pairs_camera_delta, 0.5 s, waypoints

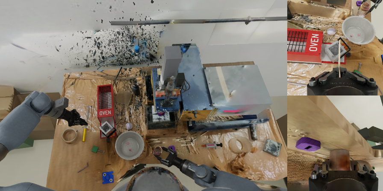R 82 331 1136, -73 -23 65, -57 72 -39, 52. L -315 159 1062, 49 44 76, 13 82 -56, 5. Camera 1187, 1 -47 -88

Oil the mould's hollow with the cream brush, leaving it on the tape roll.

R: position x=+0 y=+0 z=+0 grip=-42 | L: position x=-90 y=+45 z=+60 rotation rx=-12.3 ry=-19.5 rz=+21.9 grip=-5
